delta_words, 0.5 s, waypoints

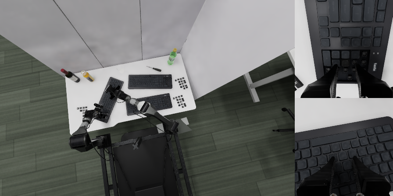R -336 1205 319, -52 79 32, 51 -1 86, 30. L -430 1189 91, -3 100 1, 95 3 -30, 31. Camera 1230, 0 98 21, 100 0 0

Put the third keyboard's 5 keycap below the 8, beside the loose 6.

R right 1 down 13 near 6 tipnear 1 tipright 1 open 1 L left 1 down 3 cw 1 tipleft 1 open 1
